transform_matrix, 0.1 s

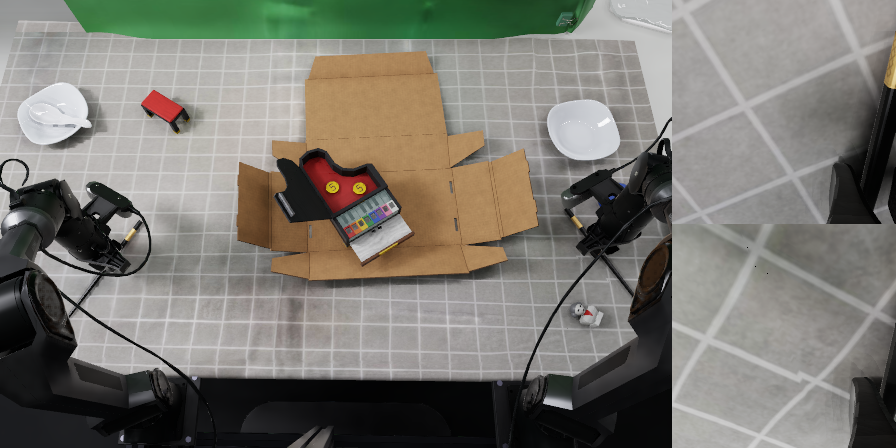R 267 -437 17, -14 -8 -99, 51 -86 -1, 20. L 232 418 15, -9 5 -99, -50 -87 0, 20. Camera 2 2 856, 34 2 -94, 2 -100 -2
right matrix: 0.849 0.509 -0.143 0.267 0.503 -0.861 -0.076 -0.437 -0.161 -0.007 -0.987 0.017; gripper: 0.020
left matrix: 0.864 -0.496 -0.089 0.232 -0.494 -0.868 0.046 0.418 -0.100 0.004 -0.995 0.015; gripper: 0.020

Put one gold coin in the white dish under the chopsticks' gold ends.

right matrix: 0.849 0.509 -0.142 0.267 0.503 -0.861 -0.074 -0.437 -0.160 -0.008 -0.987 0.017; gripper: 0.022
left matrix: 0.864 -0.495 -0.089 0.232 -0.493 -0.869 0.046 0.419 -0.100 0.004 -0.995 0.015; gripper: 0.021
